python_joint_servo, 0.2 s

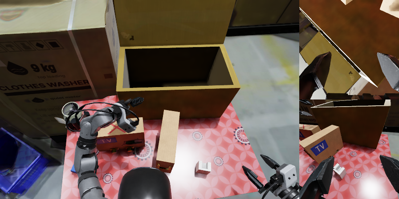R joints 26 -52 -78 -3 42 43 84, 166 -354 259, 84 46 -28, 46 -88 -7, 80. L joints -73 43 -10 12 40 -46 -66, 397 65 274, 66 -55 -51, 3 69 -72, 80. Camera 3 0 899, 55 1 -83, 0 -100 0
right.servo_j([0.445, -0.913, -1.356, -0.058, 0.735, 0.746, 1.474])
right.gripper.move(0.080)
left.servo_j([-1.271, 0.756, -0.181, 0.217, 0.692, -0.802, -1.160])
left.gripper.move(0.080)

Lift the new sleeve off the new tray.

left.servo_j([-1.440, 0.737, -0.297, 0.496, 0.700, -1.080, -1.074])
